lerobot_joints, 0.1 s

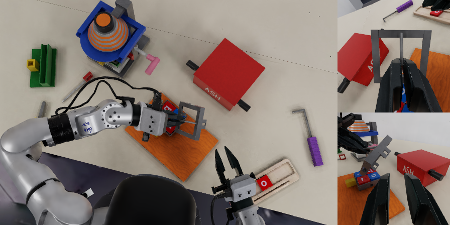R joints 30 -40 3 -34 31 -15 16, 206 -126 117, 85 52 0, 52 -85 1, 18. L joints -58 62 -59 -19 -38 6 -18, 259 -17 121, 18 -90 -40, -93 -3 -37, 4. Camera 85 -28 911, 23 5 -97, 21 -98 0
{"right_j1.pos": 29.6, "right_j2.pos": -40.0, "right_j3.pos": 2.6, "right_j4.pos": -34.2, "right_j5.pos": 31.3, "right_j6.pos": -15.0, "right_j7.pos": 16.4, "right_grip.pos": 21, "left_j1.pos": -57.8, "left_j2.pos": 62.0, "left_j3.pos": -59.1, "left_j4.pos": -19.3, "left_j5.pos": -38.3, "left_j6.pos": 5.6, "left_j7.pos": -18.3, "left_grip.pos": 4}

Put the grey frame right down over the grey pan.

{"right_j1.pos": 29.6, "right_j2.pos": -40.0, "right_j3.pos": 2.6, "right_j4.pos": -34.2, "right_j5.pos": 31.3, "right_j6.pos": -15.0, "right_j7.pos": 16.4, "right_grip.pos": 23, "left_j1.pos": -67.4, "left_j2.pos": 62.2, "left_j3.pos": -60.9, "left_j4.pos": -18.1, "left_j5.pos": -39.7, "left_j6.pos": 16.2, "left_j7.pos": -27.4, "left_grip.pos": 0}
